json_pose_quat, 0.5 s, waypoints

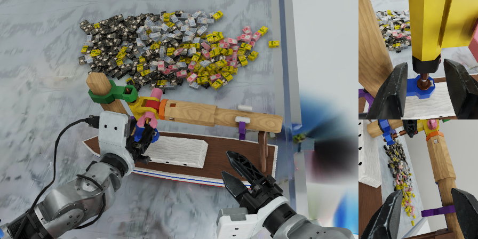R 273 -123 162, 72 70 1, 23 -26 94, 49. L 363 50 152, 93 -19 -30, -20 -98 -1, 35. Camera 0 -198 717, 53 25 -81, 14 -97 -21
{"right": {"position": [0.273, -0.123, 0.162], "rotation": [0.157, 0.383, 0.588, 0.695], "gripper": 0.049}, "left": {"position": [0.363, 0.050, 0.152], "rotation": [0.055, 0.801, -0.087, 0.589], "gripper": 0.035}}

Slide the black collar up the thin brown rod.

{"right": {"gripper": 0.050}, "left": {"position": [0.361, 0.050, 0.148], "rotation": [0.057, 0.805, -0.091, 0.584], "gripper": 0.036}}
